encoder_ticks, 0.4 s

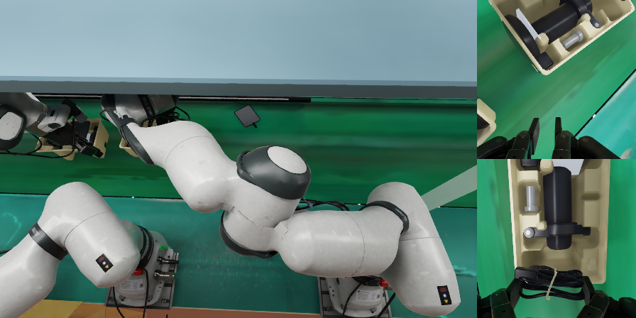R joints -83 -64 114 -75 58 104 -53, 402 283 155, 0 1 -100, 99 -10 0, 73. L joints -44 -79 86 -144 61 99 34, 310 529 145, 0 -35 -94, -64 -72 27, 23. Camera -106 -1 931, 46 4 -89, 4 -100 -3
1101,1324,3350,1195,2703,3229,1445,73,1552,1147,3032,405,2737,3172,2438,23

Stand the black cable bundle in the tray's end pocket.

1091,1317,3352,1220,2696,3223,1436,33,1552,1147,3032,405,2737,3172,2438,23
